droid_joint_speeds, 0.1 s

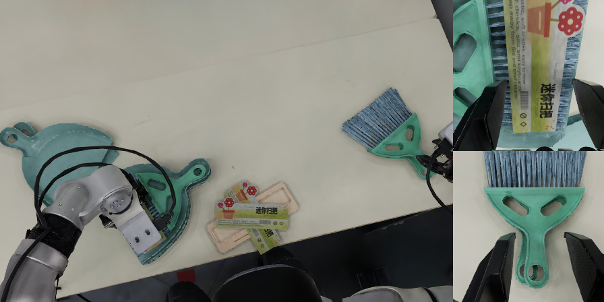R joints 12 -82 -9 24 47 15 57, 238 -394 64, 57 29 -77, 45 -89 0, 43. L joints -97 73 -100 0 -2 -36 -69, 249 175 74, -10 1 -100, -37 93 4, 56. Camera 88 38 937, 26 -6 -96, -23 -97 0

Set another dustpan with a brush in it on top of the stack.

[0.00, 0.00, 0.00, 0.00, 0.00, 0.00, 0.00, 0.48, -0.36, 0.14, 0.06, 0.00, -0.43, -0.12, -0.46, 0.33]
